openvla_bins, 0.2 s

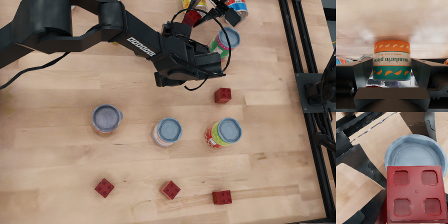R 64 -241 738, -66 63 41, -68 -74 3, 31. L 5 -199 778, -6 -63 78, -96 -16 -21, 61. Camera 697, 26 -27 -93

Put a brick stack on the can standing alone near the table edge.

108 138 122 128 128 128 51 128 128 128 128 128 128 163
